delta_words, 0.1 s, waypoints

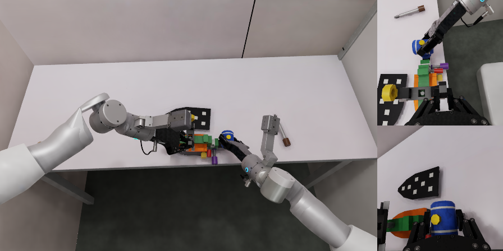R 123 777 361, -34 55 76, 86 51 1, 43. L -12 703 310, 71 71 5, -2 8 -100, 12. Camera 867, -1 88 47, 100 1 0

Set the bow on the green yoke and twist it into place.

R tipaway 0 close 43 L left 1 up 1 tipaway 0 close 12
